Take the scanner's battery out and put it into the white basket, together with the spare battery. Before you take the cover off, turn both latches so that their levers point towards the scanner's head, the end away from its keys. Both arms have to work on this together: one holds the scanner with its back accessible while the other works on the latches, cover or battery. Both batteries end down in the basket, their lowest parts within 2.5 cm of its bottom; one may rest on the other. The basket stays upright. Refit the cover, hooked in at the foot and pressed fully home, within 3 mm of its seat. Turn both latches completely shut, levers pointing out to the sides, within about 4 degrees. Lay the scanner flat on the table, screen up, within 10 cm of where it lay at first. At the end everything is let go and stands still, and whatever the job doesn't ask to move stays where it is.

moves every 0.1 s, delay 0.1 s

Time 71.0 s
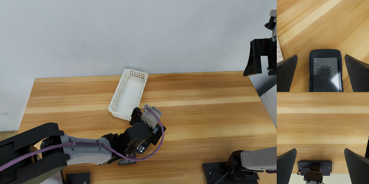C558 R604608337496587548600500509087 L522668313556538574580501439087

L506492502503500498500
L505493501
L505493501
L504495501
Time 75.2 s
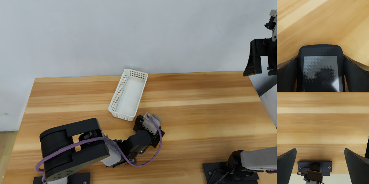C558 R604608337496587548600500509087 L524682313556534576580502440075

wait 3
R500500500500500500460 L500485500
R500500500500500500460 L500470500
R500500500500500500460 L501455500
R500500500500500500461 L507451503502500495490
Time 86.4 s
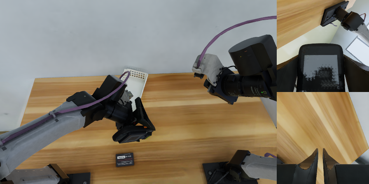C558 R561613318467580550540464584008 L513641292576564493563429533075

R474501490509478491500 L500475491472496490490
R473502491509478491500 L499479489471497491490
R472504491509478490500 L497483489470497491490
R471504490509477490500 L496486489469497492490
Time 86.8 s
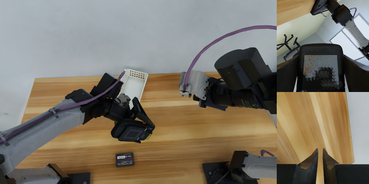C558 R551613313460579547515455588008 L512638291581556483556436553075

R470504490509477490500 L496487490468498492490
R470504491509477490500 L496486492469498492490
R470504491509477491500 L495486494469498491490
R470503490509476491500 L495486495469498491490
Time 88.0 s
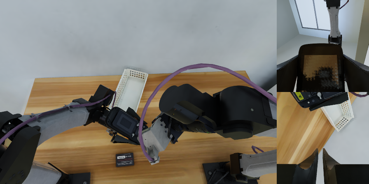C558 R521620301454583531441445559008 L508641291590522461541494591075

R471493489505480498500 L496483499491502493490
R476495492504485500500 L497483500495502493490
R480498494503488501500 L497484499496502493490
R481499495502490501500 L497485499497502494490
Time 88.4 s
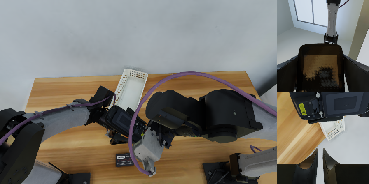C558 R514621299454584527429446545008 L508641291590518459541502591075

R484502495501491500500 L498487500498501494490
R485503495500493501500 L499489501500501495490
R486502495500493501500 L499493500
R488503494500494500500 L499496499
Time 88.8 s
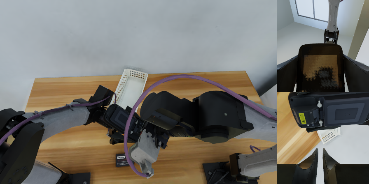C558 R511622298452584525426446540008 L507638291590512458542503591075

R488505494500494500500 L500497500
R489505495500494500500
R492503495500495500500
R495504495500496499500
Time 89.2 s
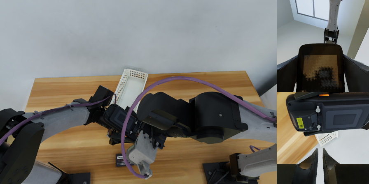C558 R508623298451584524425446537008 L507638291590511458542504591075

R495503495
R495503495
R496503496
R496502496
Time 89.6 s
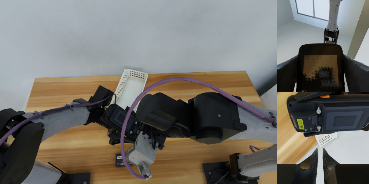C558 R508623298452584524424446536008 L507638291590511458542504591075

R496502496
R497502497
R499501498
hold
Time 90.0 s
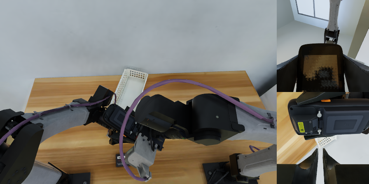C558 R507624297451584523423446534008 L507637291590511458542503591075

hold
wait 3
R499503501499501501500
R497506501
R498508501
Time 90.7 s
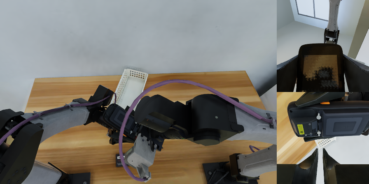C558 R506624297451584523423446534008 L507637291590512458542502591075

R498509502
R498511502
R497511502499502500500
R497512503
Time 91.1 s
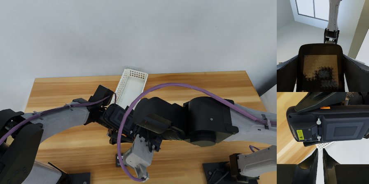C558 R505627297450583522424445534008 L507637291590512458542502591075

R498512503
R499509502499502500500
R500507502
R500506503
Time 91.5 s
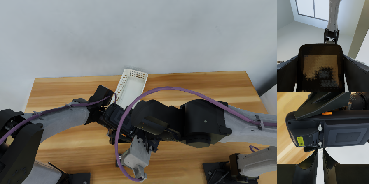C558 R504629297449583522424445534008 L507637291590512458542502591075

R501506503
R501506503
R501506504
R500505504
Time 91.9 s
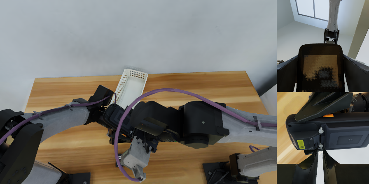C558 R503631297449583522424444534008 L507637291590512458542502591075

R501506504
R502506503
R502506503
R502505502 L500498498
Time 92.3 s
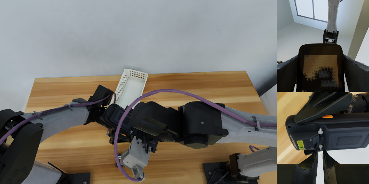C558 R503631297449583523424444534008 L507638291590513459541502591075

R502505502 L499498498
R502505502 L499498498
R502505503 L500497498
R502504501 L500497499
R502504501 L500497499
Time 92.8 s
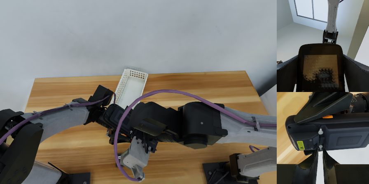C558 R503631297449583523425444534008 L507638291590513459541503591075

R502504501 L499497499
R502503501 L499498499
R502503500 L499498499
R502503500 L499498499
R502503500 L499498499
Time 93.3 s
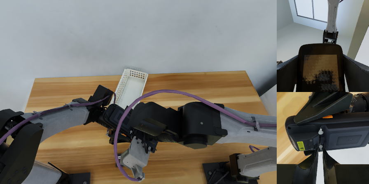C558 R503632297449583523425444534008 L507638291590513459541503591075

R501503500 L500498499
R501502500 L500498499
L499498499
L499498499
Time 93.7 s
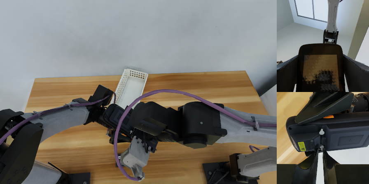C558 R503632297449583522425444535008 L507638291590513459541502591075

L499498499
R499500502498503499492 L499498499
R498499503496506498492 L499498499
R498499503494510498500 L500497499
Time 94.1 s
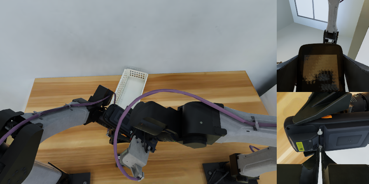C558 R503632297449583522425444536002 L507638291590513459541503591075

R498499503493512499500 L500497499
R498499503491517500500 L500498499
R498499503490520501499 L499498500
R498499503489523502499 L499498499
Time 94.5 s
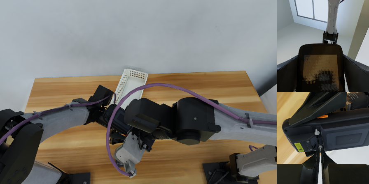C558 R503632297453586521429449549002 L507638291590513459541502591075

R498500503488525503499 L499498499
R498500503488525503499 L499498499
R498500502487525503499 L499498499
R498500502487525503499 L500498499
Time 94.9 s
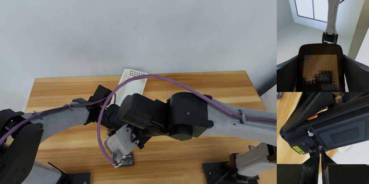C558 R503632297457588521444456570002 L507638291590513459541502591075

R498500502487526503499 L500497499
R498500502487525503499 L499498499
R498500502487525504499 L499498499
R498500502487525504499 L500497499
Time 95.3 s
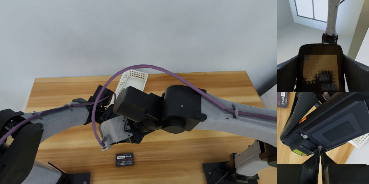C558 R503632297459589519464465587002 L507638291590513459541502591075

R498500502486525504499 L500497499
R498500501490518503499 L499497499
R498500501495510501499 L499497499
R498500501498505500499 L499497499
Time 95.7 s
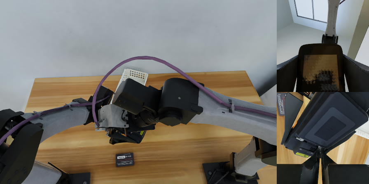C558 R503632298460590517486476596002 L507638291590514459541503591075

R498499501 L499497498
R498499501 L499497498
R498499501 L499497498
R498500501 L499497499
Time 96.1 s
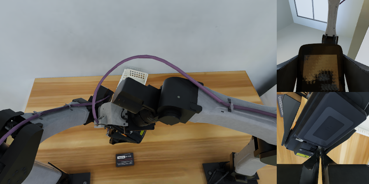C558 R503632298460590516489477597002 L507638291590514459541503591075

L499497499
L499497499
L499497499
L499497499
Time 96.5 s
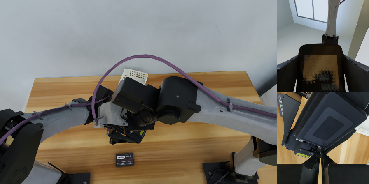C558 R503632298461591516489478597002 L507638291590514459541502591075

L499497498
L499497498
R500500501501499500514 L499497499
R500500501501499500508 L499497499
L499497499
R498498498 L500498500
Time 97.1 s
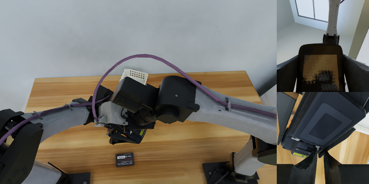C558 R504632299462591517489477597010 L507638291590513459542501591075

R498498498 L500498500
R498498498 L500498500
R498498499 L500498500
R502492498
R505485497
R506482496
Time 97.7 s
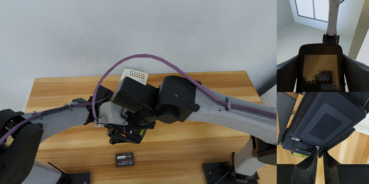C558 R504632299463591517489477597009 L507638291590513458542502591075

R506480496
R503481499501501503500
R502483500502501503500 L501502501
R501484500502501503500 L501503501
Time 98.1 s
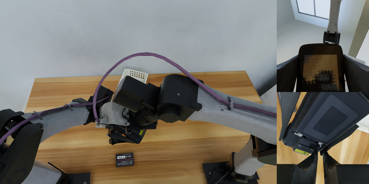C558 R505631298464592515488479597009 L507636291590510457543502590075

R501484501502501503500 L501504501501499503490
R501484501502501503500 L501504501501499503490
R500485501502501503500 L501505502502498503490
R499487501502501504500 L502506502502498503490
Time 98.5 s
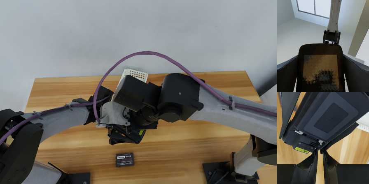C558 R505630297464592515488479597009 L506636291590508457543503590075

R500491501502501503500 L502507502502498504490
R501493501 L501510501499498506490
R501493500 L501511501499498506490
R501493500 L502509502502498504490
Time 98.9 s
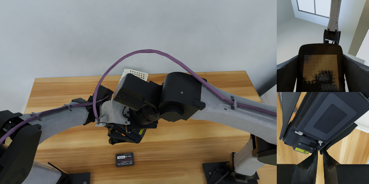C558 R505629297463592515488479597009 L506635291590509457543503590075

R501493500 L501508502502499503490
R501494501 L501506501
R501496501 L500504500
L501502501
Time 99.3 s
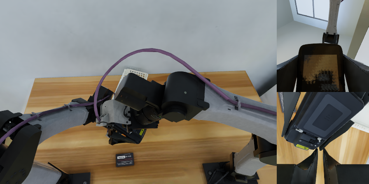C558 R505628297461591516489478597009 L507637291590512458542504591075

hold
hold
hold
hold
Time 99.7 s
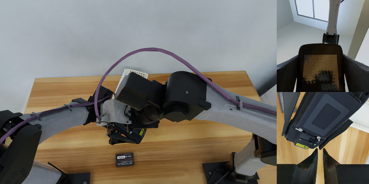C558 R505627297461591516489478597009 L507637291590513458542503591075

hold
hold
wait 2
R499500497497507502500
R497500495493515506500
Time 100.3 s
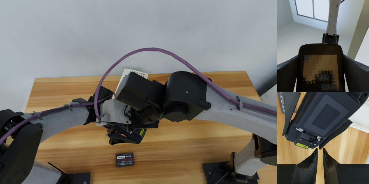C558 R505627297461590516489478597009 L507638291590513458542503591075

R495499490488528511500
R497500486483538515500
R500504484478545514500
R501507483475548513500
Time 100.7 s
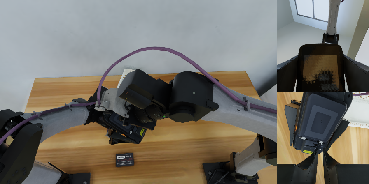C558 R502625296452585519518488598009 L507638291590513458542503591075

R500511486472549511500
R500513488470550510500
R500513491469550509500
R500512492469550509500
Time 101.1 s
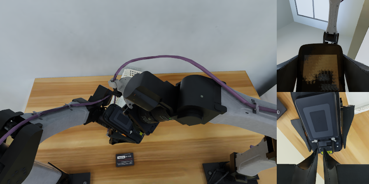C558 R501625291449584521560517578009 L507637291590513458542503591075

R499511493469550510500
R499510495468551511500
R499510495468551510500
R500511495468551510500
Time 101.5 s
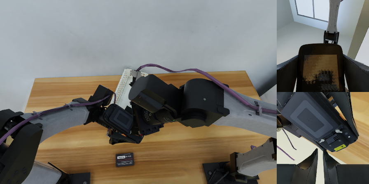C558 R500626289449583521584543533009 L507637291590512458542503591075

R499511496471546509500
R500511497474540507500
R500510498480531505500
R501511499484524503500
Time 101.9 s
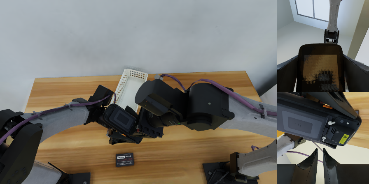C558 R499626288449584521582554483009 L507637291590512458542503591075

R502511500490515501500
R503511500494508499500
R503511500496504497500
R504512499497502497500
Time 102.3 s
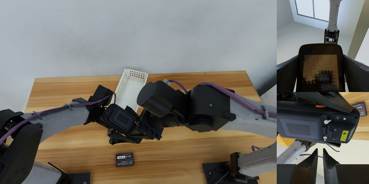C558 R499626288449583521576555465009 L507637291590512458542503591075

R504512499498501497500
R504512499498501496500
R503510499499500497500
R502507500
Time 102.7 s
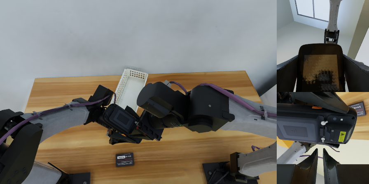C558 R499627288450584521576554463009 L507637291590512458542503591075

R502507500
R501504499
R500503499
R500503500
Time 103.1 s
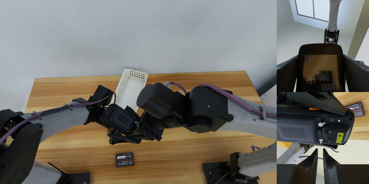C558 R500628288451585521576553463009 L507637291590512458542503591075

R500502500
R500502500
R500502499
R500502500
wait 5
R500505501499499500500
R500507503498499500500
R499505502
R497501504
R496501503
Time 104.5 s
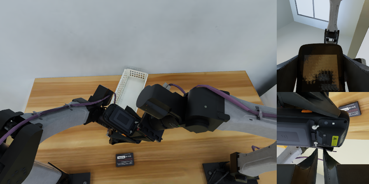C558 R500631287452586518577551462009 L507637291590512458542503591075

R496502503
R497502504
R497502504
R496502505
